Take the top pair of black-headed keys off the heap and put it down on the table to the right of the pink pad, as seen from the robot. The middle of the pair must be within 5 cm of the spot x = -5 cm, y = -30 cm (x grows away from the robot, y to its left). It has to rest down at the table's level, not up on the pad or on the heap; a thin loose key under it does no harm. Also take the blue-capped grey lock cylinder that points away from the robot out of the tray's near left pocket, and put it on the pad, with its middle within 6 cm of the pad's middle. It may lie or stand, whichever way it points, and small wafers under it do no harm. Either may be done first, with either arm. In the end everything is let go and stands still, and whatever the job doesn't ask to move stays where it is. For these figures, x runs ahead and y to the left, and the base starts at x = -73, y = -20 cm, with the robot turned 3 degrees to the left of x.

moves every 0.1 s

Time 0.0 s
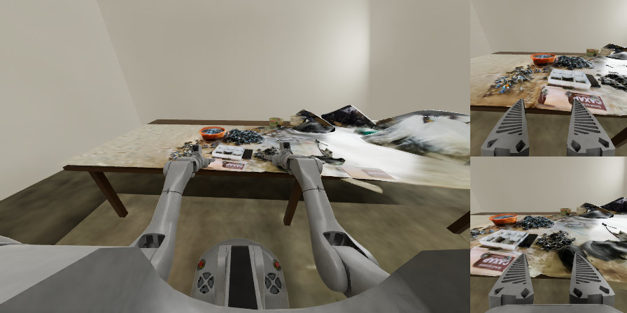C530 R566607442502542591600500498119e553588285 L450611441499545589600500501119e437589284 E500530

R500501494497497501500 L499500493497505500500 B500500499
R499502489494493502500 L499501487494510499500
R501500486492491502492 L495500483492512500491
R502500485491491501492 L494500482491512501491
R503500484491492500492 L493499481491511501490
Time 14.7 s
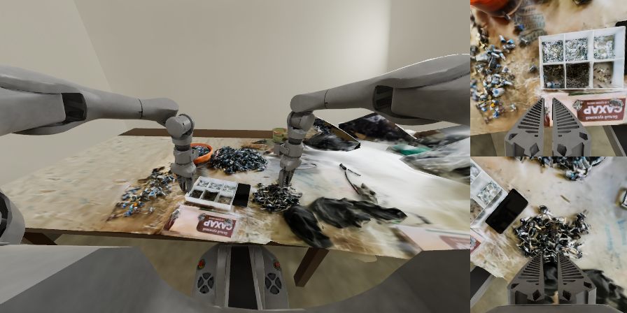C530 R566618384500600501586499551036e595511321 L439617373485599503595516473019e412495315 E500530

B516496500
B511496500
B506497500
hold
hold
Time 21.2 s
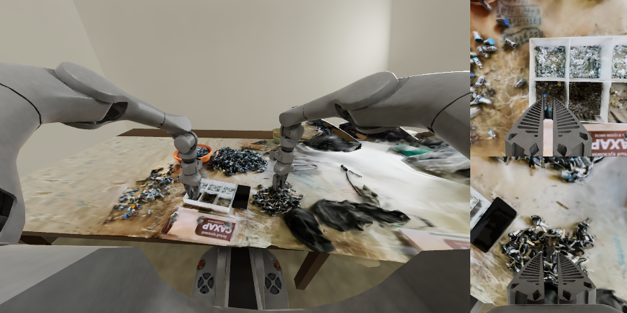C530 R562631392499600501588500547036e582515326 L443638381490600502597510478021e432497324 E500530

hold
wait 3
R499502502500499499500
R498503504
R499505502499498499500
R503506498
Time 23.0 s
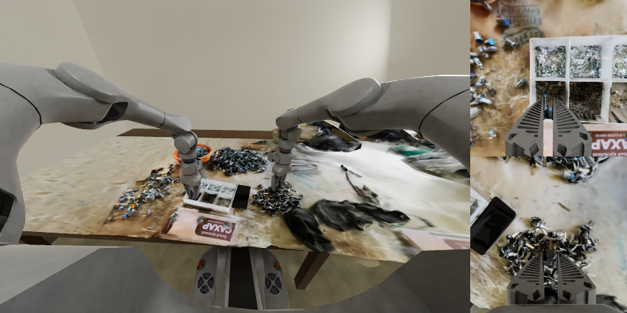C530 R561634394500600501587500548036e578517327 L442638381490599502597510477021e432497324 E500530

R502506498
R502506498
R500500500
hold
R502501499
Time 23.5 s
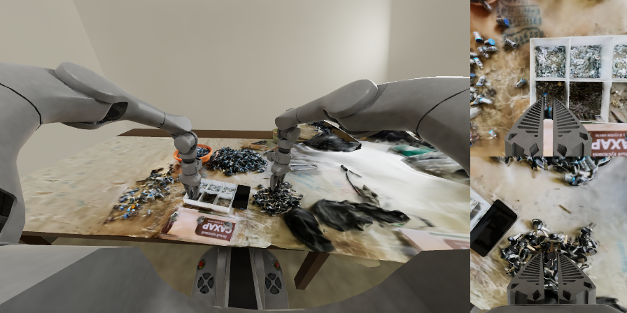C529 R560634395499600501587500548036e578517327 L442638381490599502597510477021e432497324 E500530

R505503497
R505503496500500499495 L495501502499500498500
R505503496500500499495e504498499 L490502503499501496500
R502501498500500500492 L492505501499500497500
R502501500500500500492 L498507499
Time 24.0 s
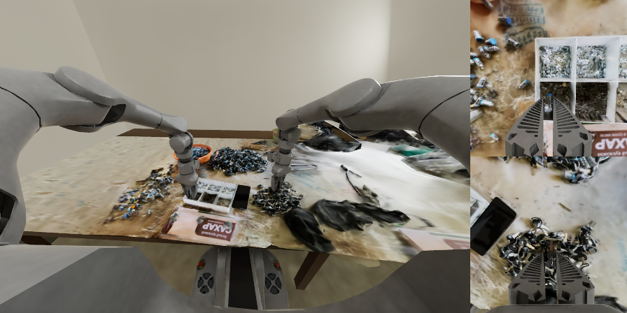C529 R561634394499600501587500548026e579517327 L439639382493600501597507477020e431498324 E500530

R502501500500500500492 L502507499
R502501500500500500492 L501506499
R502501500500500499492 L501503501500500500495
R501501500500500499492 L501502501500500500495
R501501499500500500495 L501501500500500500493
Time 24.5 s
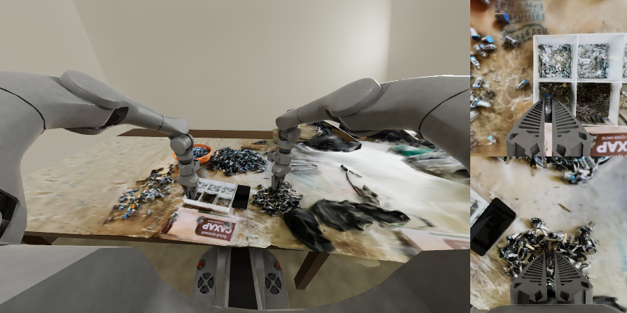C529 R561634394500600501587500549020e578517327 L439641382493600501597507477014e431500325 E500530

R501501499499500500506 L501500500500500499494
Re497498501 L501500500500500499495
Re498497501 L502500500500500500495
R498500499 L501500500500500500495
R498500499 L501500500500500499506
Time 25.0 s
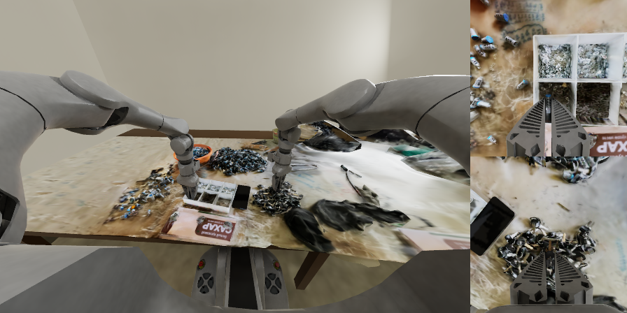C529 R562634394500600501587499549020e578516327 L439641382493600501597507477011e431499325 E500530

R498495499 L502492499
R498490499 L502484500
R496482496 L505474499499502497500
R496477494 L507467498499504494500
R497483497 L504478500500503496500
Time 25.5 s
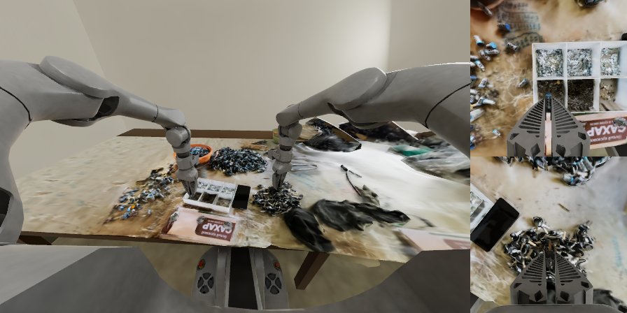C529 R561629393500600501587499549020e579512326 L442631382498600500596502474012e429494323 E500530

R497492500 L500491501
R497497500
R497497500
R497497500
R497497500
R497498500
R498499500
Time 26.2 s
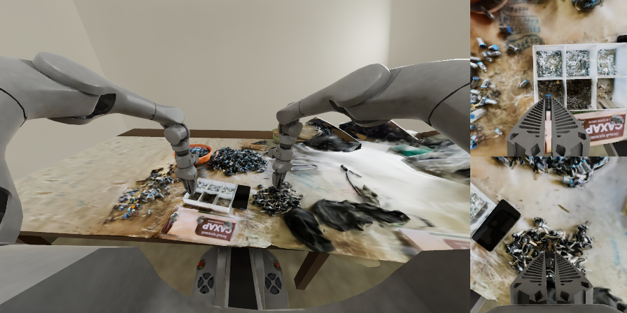C529 R561628393500600501587500549020e579511326 L441630382499600500596501473012e428493322 E500530

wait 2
R492500492500498500500 L503499491
R485499484500496500500 L506497483500501500500
R481499479501494500500 L507496477
R478498477501493500500 L508496474500501500500
R480498479501494500500 L507497477
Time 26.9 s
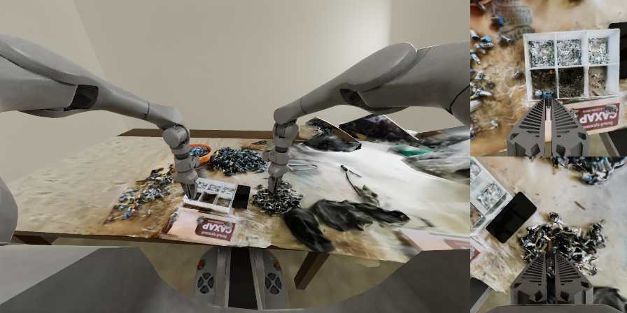C529 R552627383500600500583500555020e582503325 L445629372498600500596502471012e422488318 E500530

R480498480501494500500 L507498477
R477499477501493500500 L508499474500501500500
R478499479501493501500 L508499476
R479499479501494500500 L508499476
R478500477501494500500 L508500473500501500500
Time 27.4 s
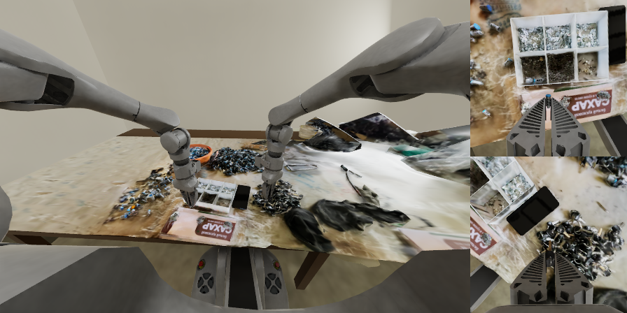C529 R543627372500600500578500563020e584497323 L448628361498600500595502469012e417484314 E500530

R479501480501494500500 L507500476
R479503479500495500500 L507500475e486500491
R476505477500495500500 L508501473500500500500e485502490
R478506479501495500500e498502501 L509501475
R480511480501495500500e498506502 L508505477500501499500
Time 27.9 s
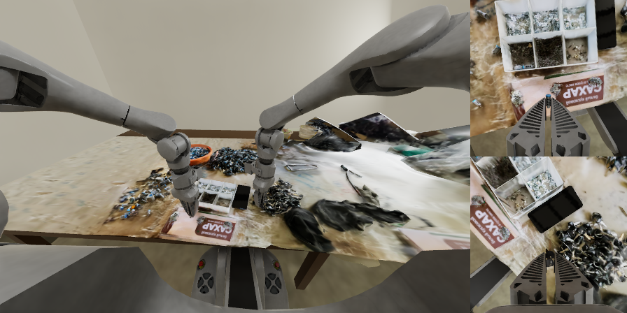C529 R530628360500600501571499571020e581495323 L452629346498600500594502466012e410484309 E500530

R482516478500497500500 L506509477
R482517478500497500500 L505510479
R488511487 L502507488500500501500
R494514493 L500510494
R496517496 L499513496
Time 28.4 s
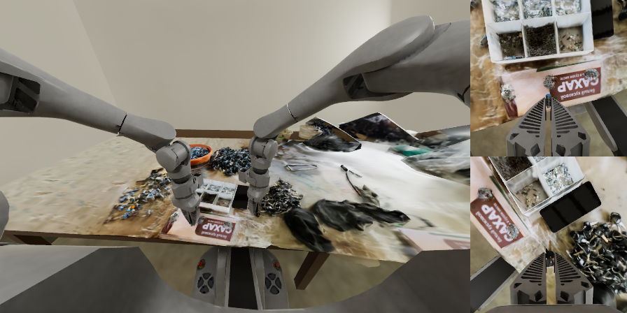C529 R524634354500600501568499573020e579498324 L455632340498600500594502465012e409485309 E500530

R497517496 L499514496
R499515497500499500500 L498512496
R500513498 L498510496
R501511499 L499508497
R501510500 L500508497
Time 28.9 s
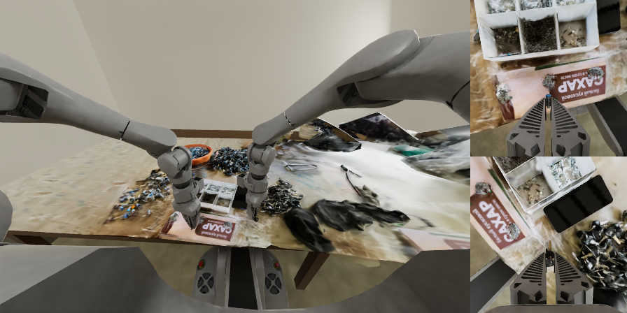C529 R523639352499600500568500574020e578501325 L455637339498600500594502465012e409488310 E500530

R501510501 L500507497
R501510501 L499507498
R502510501 L499507498
R502507502 L499506498
R502505502 L499504498
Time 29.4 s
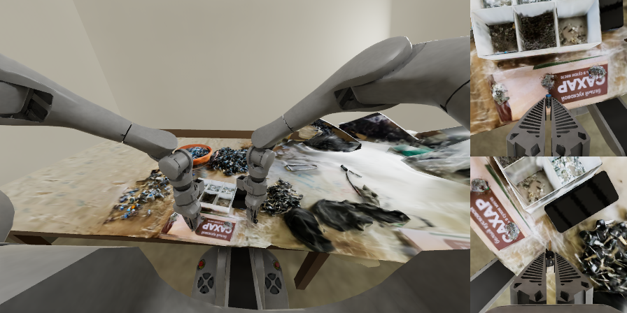C529 R522641351499600500568500574020e577503326 L455639338498600500594502465012e409489311 E500530

R502504503e503506500 L498502499
R503504502 L498502499
R503503501 L498502499
R503503500 L498502499
R502502500
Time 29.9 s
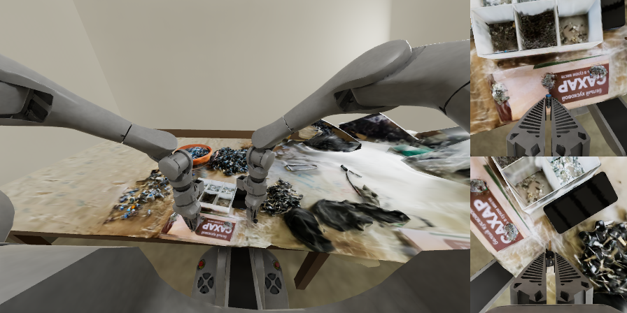C529 R522642352499600501568500574020e578504326 L455639338498600500594502465012e409489311 E500530

R502502500
hold
hold
hold
hold
R500500500500500500521 L500500500500501500520
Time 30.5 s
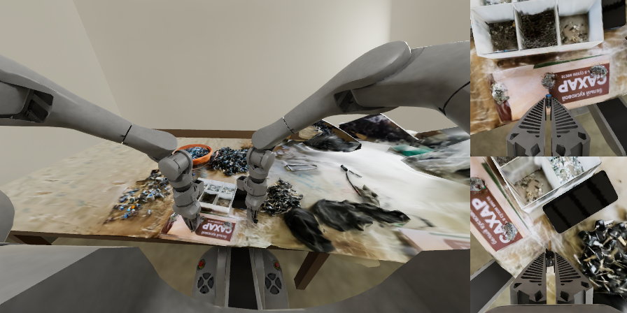C529 R523642352500600501568499574020e578504326 L455639338498600500594502465012e409490311 E500530

R500500500500500500521 L500500500500501500520
R500500500500500500513 L500500500499500500513
hold
hold
L502499499
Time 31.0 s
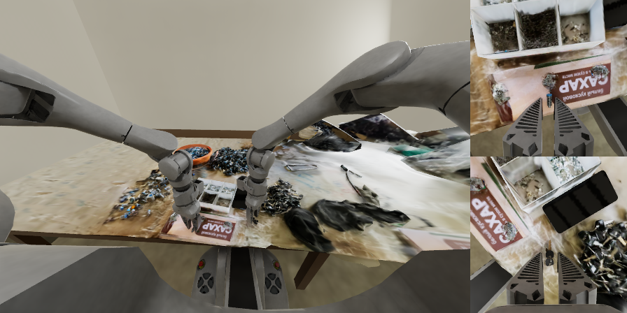C529 R523642352500600501568499574039e578504326 L454640338498600499594502465030e409489311 E500530

L502499499
R500491500 L501490500
R500482500 L501481500
R501468499 L498469498
R504460496 L496462495
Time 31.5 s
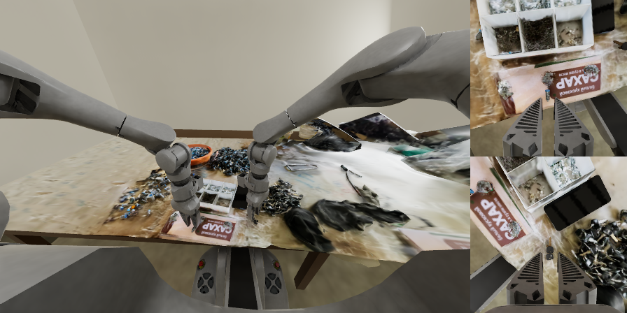C530 R524635350500600501567499574039e580499324 L455631337498600498594501465030e408485308 E500530

R507461496 L495464493
R507465495 L494469492
R503479497e511490494 L496482495
R500491501e506499498 L498493500
R499498500 L498499500
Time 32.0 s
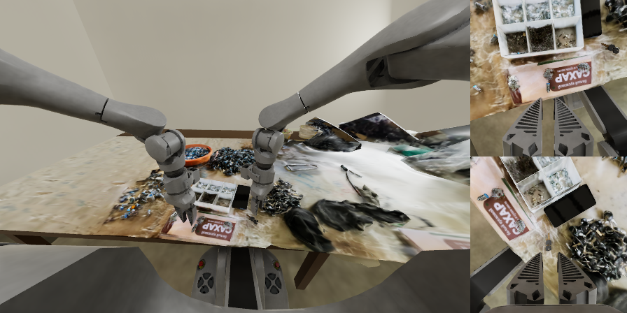C530 R526624349500600502567499574039e584492321 L453621334498600499594501465030e404479301 E500530

R499499498
R499499499
R498499499 L498500499
hold
hold
hold
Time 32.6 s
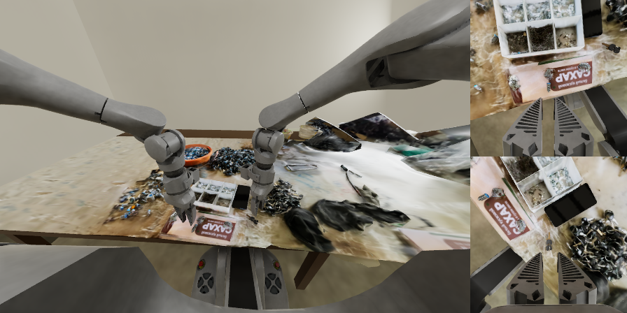C530 R526624349500600501568499574039e584492321 L453621334498600499594502465030e404479301 E500530

hold
hold
hold
hold
hold
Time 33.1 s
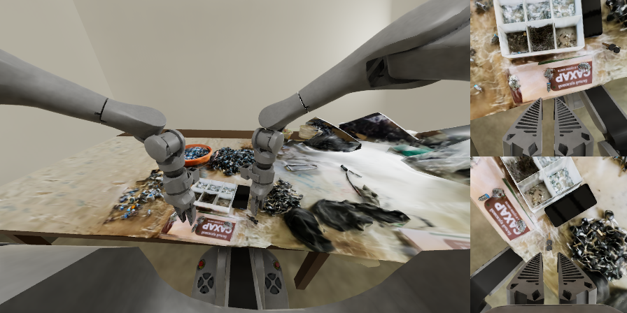C530 R526624349500600501568499574039e584492321 L453621334498600499594502465030e404479301 E500530

hold
hold
hold
hold
hold
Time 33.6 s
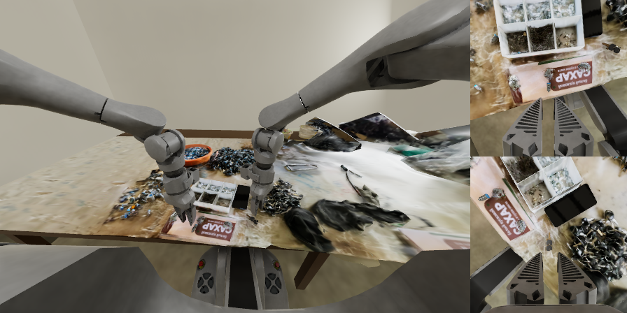C530 R526624349500600501568499574039e584492321 L453621334498600499594502465030e404479301 E500530

done
